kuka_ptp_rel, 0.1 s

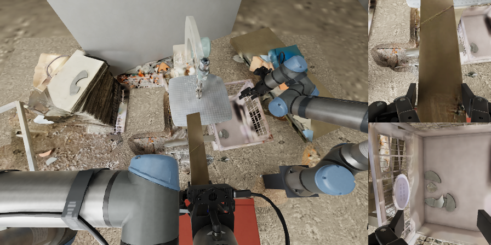R joints -55 -99 -123 -34 105 27, 461 -308 383, 5 34 -94, 16 -93 -33, 87. L joints -181 -96 -80 -96 122 -94, -5 25 671, 52 2 -85, 3 -100 -1, 56. Camera 1 74 1143, 38 -2 -92, -3 -100 1

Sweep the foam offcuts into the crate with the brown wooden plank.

L: PTP_REL {A1 0.15, A2 -0.26, A3 0.23, A4 0.09, A5 0.00, A6 0.13}
L: GRIP(16.3)
